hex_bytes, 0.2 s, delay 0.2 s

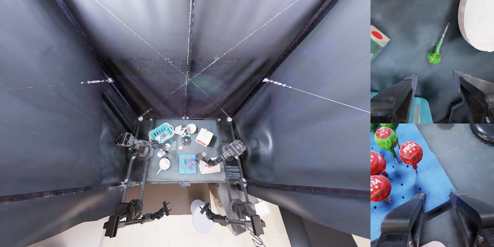R 144 1214 184, -71 60 37, 44 -4 90, 31. L -186 1167 235, 1 100 0, -64 0 -77, 49. Camera 1246, 3 90 44, 100 -3 0

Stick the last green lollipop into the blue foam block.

7F87FD8088008008008128067FA7EC80C80C7DF30F
